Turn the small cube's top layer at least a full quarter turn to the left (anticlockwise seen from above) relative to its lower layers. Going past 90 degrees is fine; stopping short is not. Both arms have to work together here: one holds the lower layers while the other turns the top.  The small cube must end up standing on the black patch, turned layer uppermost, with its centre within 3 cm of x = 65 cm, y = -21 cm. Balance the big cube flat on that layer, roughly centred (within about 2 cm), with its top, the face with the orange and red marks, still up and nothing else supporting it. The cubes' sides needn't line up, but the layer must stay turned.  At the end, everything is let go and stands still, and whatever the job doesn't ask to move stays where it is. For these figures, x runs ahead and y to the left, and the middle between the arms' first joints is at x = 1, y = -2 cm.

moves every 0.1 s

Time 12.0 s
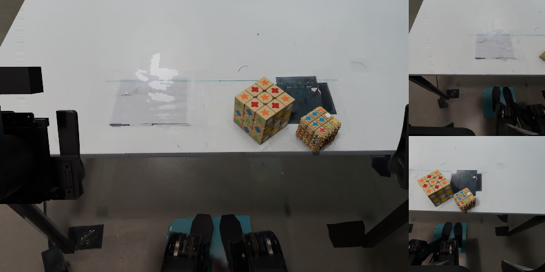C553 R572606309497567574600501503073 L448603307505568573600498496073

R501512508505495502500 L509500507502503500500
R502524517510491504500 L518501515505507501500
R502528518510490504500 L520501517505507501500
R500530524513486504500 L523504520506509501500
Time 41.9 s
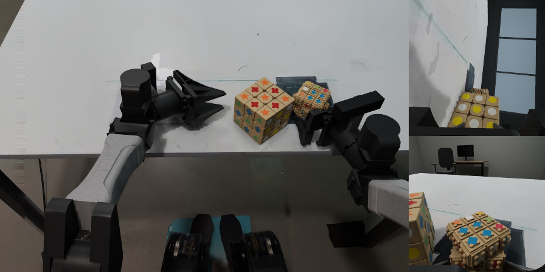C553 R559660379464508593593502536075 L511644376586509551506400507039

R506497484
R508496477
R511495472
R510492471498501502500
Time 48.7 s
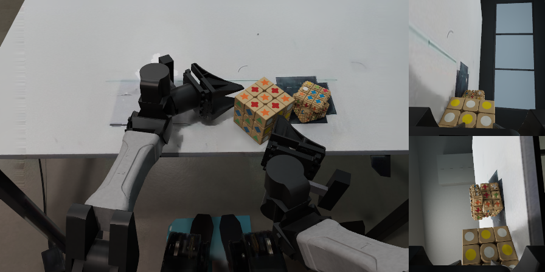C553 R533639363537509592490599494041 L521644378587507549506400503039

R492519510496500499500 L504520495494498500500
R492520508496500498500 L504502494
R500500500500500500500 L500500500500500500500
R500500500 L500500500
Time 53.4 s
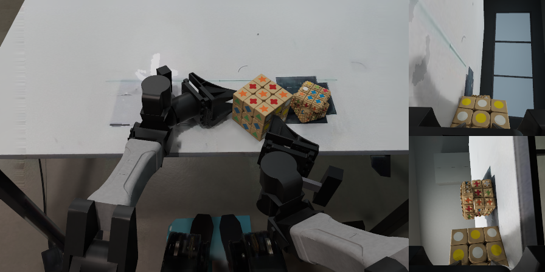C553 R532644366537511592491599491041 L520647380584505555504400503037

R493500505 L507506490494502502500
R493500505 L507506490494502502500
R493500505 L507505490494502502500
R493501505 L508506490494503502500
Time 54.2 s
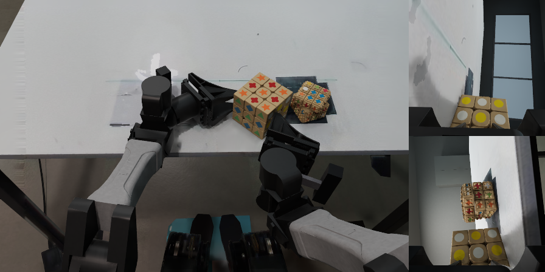C553 R533644367539511591491599492041 L520647380583505556503400503037

R492501500 L508506489494504502500
R492501500 L508506489494504502500
R493501500 L508506489494504503500
R493501500 L508506489494504503500
R493501499 L508506489494504502500
R493501499 L508506489494504502500
R493501499 L508506488494504502500
R492488498500497499500 L506496487494504502500
R491476496500496499500 L504486486495503502500
R491464495501496498500 L503476485495503501500
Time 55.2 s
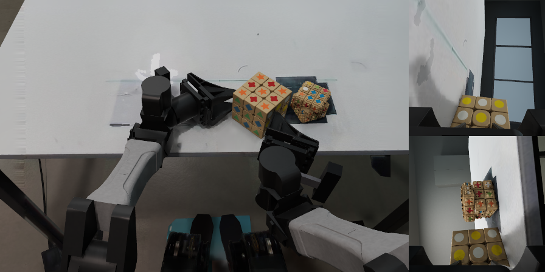C553 R532644368538512592491599490041 L520647380581506558504400505037

R491453492501496498500 L502466483496503500500
R491433490504495498500 L501445480499503499500
R492417489506495499500 L500424477502503498500
R497422492509497502500 L504425479504504498500
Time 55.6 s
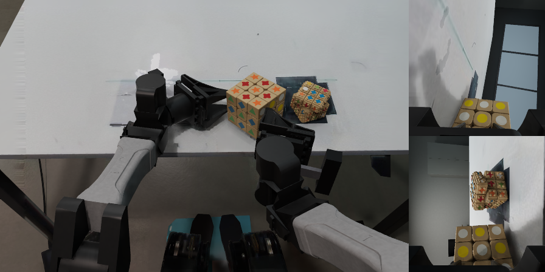C553 R527637365532516593500599483042 L516646379578514560505401516039

R502433494511500505500 L509427481509505497500
R506428493511502505500 L509412479512505497500
R509442494509503504500 L512418479513506497500
R510447495510503505500 L512420479514506497500
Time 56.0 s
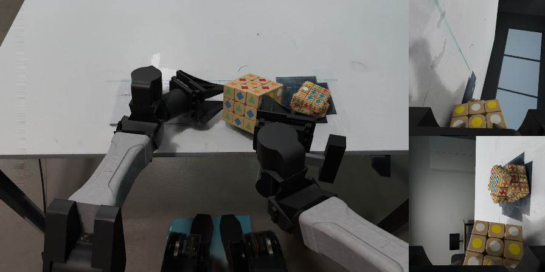C553 R525628365528515595501599484042 L515642379577517562505402520039

R511451495511504506500 L513422480516507496500
R512458495510505506500 L514426480516508496500
R514461496510505506500 L514428480516508496500
R514461496510505506500 L514428480516508497500
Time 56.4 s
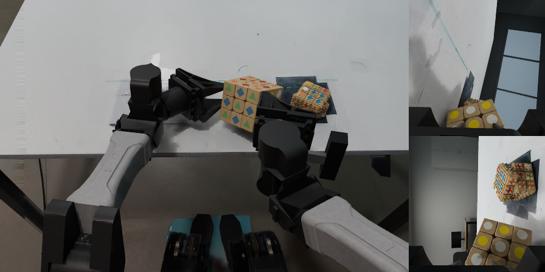C553 R524625364527514595501599486042 L515640379577516562505402520039

R513464496509505506500 L514430481516508497500
R510451495508504504500 L509414479515505496500
R508465498506503503500 L507425482513504497500
R508462500504500500500 L509422484512501497500
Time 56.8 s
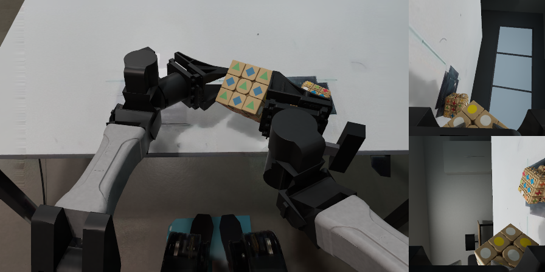C553 R527608363530505595495600497042 L515625376577509563503401511039

R508465501500496497500 L512425486509499497500
R519482508497488495500 L523443489506492498500
R528498513495480494500 L532458492504485499500
R521516512493481494500 L528474493503487499500
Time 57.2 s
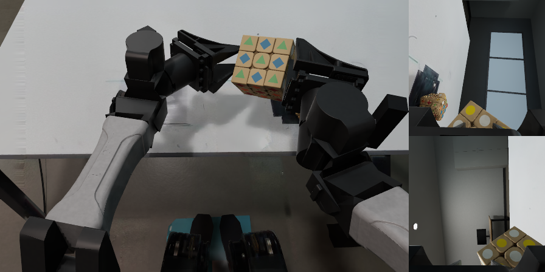C553 R536591364524497597493600505042 L521610373573505568502400505039

R519532515491480494500 L530488499502485499500
R511543515490476493500 L525497508502481499500
R503547514489473494500 L520498512503480499500
R511548516490473494500 L524493511504478499500
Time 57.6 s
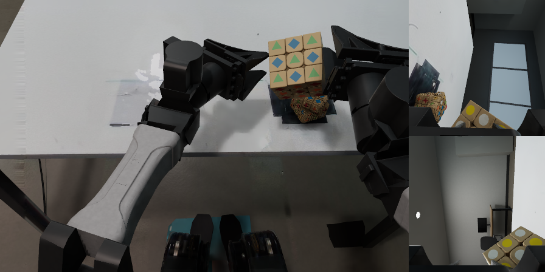C553 R548590367510495599495600505042 L533613372565509576504400508039

R517550518490474495500 L525487512506476498500
R512551519490474495500 L519486514507476497500
R512554521489473496500 L519489515507475497500
R508556519489472496500 L517493517506475497500
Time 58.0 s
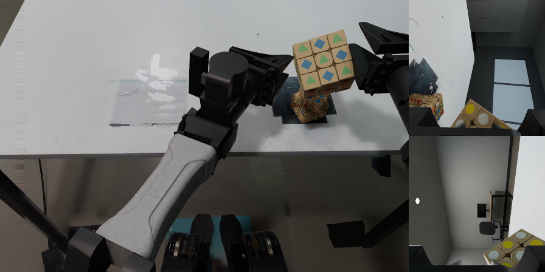C553 R560592371494494600496600505042 L543614372550509586505400508039

R500554515489475497500 L512493518506478496500
R496558511487481498500 L509502519504484497500
R489559508485485500500 L506513519501489497500
R486556507485487501500 L504520520499492498500
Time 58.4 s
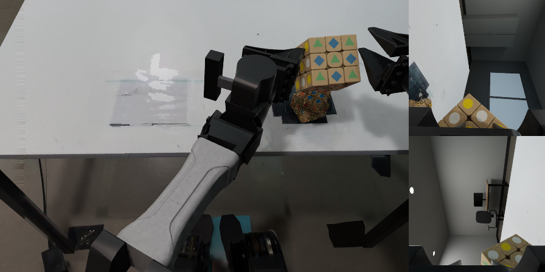C553 R566598374483497599498600502042 L548612375539505592503400504039

R485550505487489501500 L504522516498494499500
R488550505487491501500 L505524512497496500500
R489549505487492501500 L506523509497497500500
R491550505487493501500 L508523508497498500500
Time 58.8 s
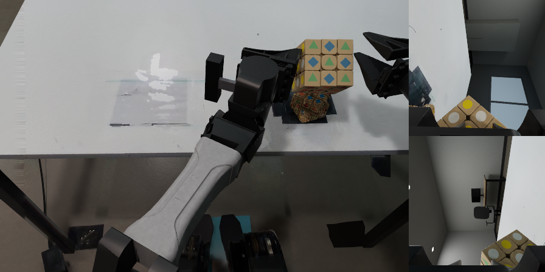C553 R565601374479499598497600500042 L547615378537507593503400506039

R492550506486494501500 L508524507497499500500
R493551506486495501500 L509525507497499500500
R493551506486495502500 L509525506497499500500
R493550506487495502500 L509523506
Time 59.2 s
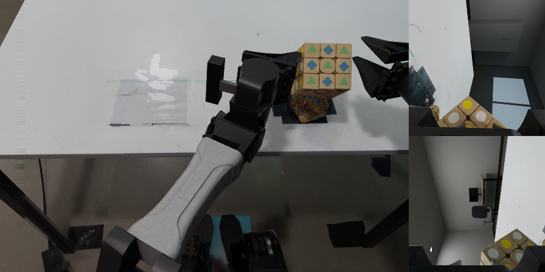C553 R566604375479502598497600498042 L548618378536509593504400508039

R493547505487495501500 L509521505
R492544504488495501500 L508518505
R492541504489495501500 L508516504
R492540504489495501500 L507514504
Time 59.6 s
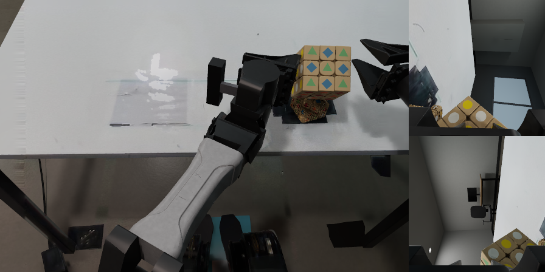C553 R566605375479503598497600496042 L548619379536510593504400509039

R491540504489495501500 L507514504
R491540504489495501500 L507514504
R492538503490496501500 L507512503
R492530500491496501500 L507506501
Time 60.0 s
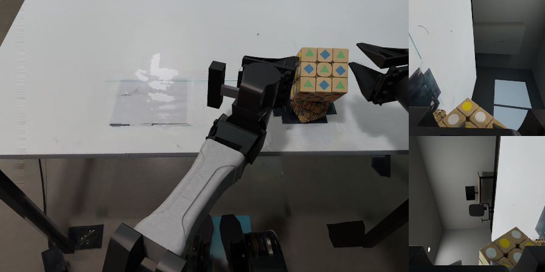C553 R566608376477505597496600494041 L548622380534510593503401510039

R494526499492497501500 L507503498
R494526500492498501500 L507503497
R495525500492498501500 L506503497
R495524500492498501500 L506503497
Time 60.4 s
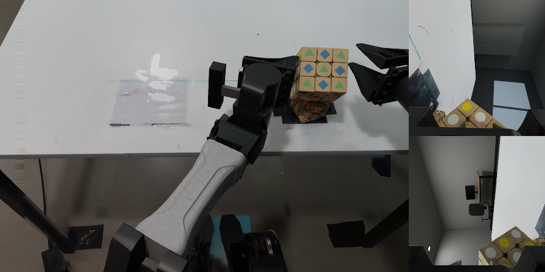C553 R565608376476505597496600494041 L548622381533510594503400509039

R495524500492498501500 L506503497
R495523500493498501500 L506503497
R495521499493499500500 L506503496
R495520499493499500500 L506502496
